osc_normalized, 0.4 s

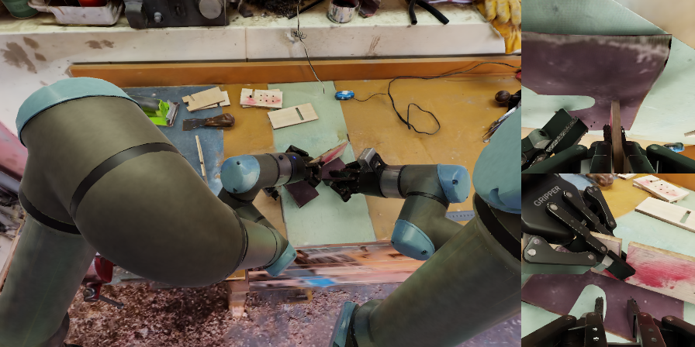R 479 -227 15, 46 54 -71, 77 -64 0, 28. L 517 -193 32, 41 -71 -58, 87 49 1, 7. Camera 100 4 742, 48 -5 -87, -6 -100 2

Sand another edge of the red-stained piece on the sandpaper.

[0.000, 0.000, 0.000, 0.000, 0.000, 0.000, 0.35, -0.067, 0.116, -0.017, 0.000, 0.000, 0.000, 1.00]
